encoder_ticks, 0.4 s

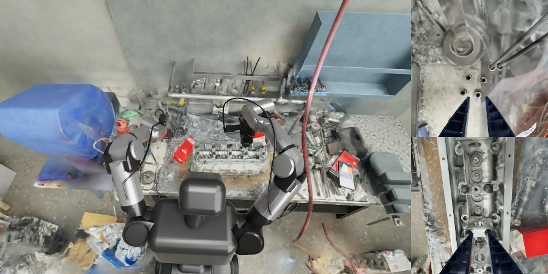R joints 37 -156 -56 -74 41 -88 26, 419 -217 228, 0 7 -100, 100 2 0, 20. L joints 46 172 30 -86 -42 -28 -121, 541 226 59, 42 1 -91, 4 -100 0, 20. Camera -169 -48 1207, 53 2 -85, 5 -100 1
2474,269,1410,1208,2514,1052,2341,20,2568,4001,2390,1072,1573,1729,674,20

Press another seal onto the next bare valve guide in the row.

2493,140,1247,1122,2550,1079,2589,21,2568,4001,2390,1072,1573,1729,674,20
